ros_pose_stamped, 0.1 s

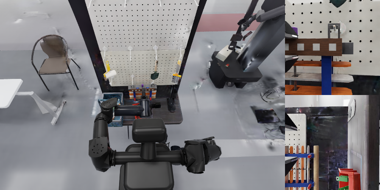R 322 -120 177, 100 4 -8, -4 100 -1, 47. L 573 16 347, 100 3 0, 0 0 -100, 30. Camera -156 18 1342, 57 1 -82, 0 -100 -1
right_pose: {position: {x: 0.3225, y: -0.1202, z: 0.1768}, orientation: {x: -0.017, y: 0.736, z: 0.012, w: 0.677}}
right_gripper: {position: 0.0467}
left_pose: {position: {x: 0.5727, y: 0.0164, z: 0.3469}, orientation: {x: -0.506, y: 0.494, z: -0.492, w: 0.507}}
left_gripper: {position: 0.0297}

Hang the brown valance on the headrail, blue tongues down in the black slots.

right_pose: {position: {x: 0.3226, y: -0.1203, z: 0.1767}, orientation: {x: -0.017, y: 0.736, z: 0.012, w: 0.677}}
right_gripper: {position: 0.0476}
left_pose: {position: {x: 0.5713, y: 0.0163, z: 0.3450}, orientation: {x: -0.506, y: 0.494, z: -0.493, w: 0.507}}
left_gripper: {position: 0.0430}
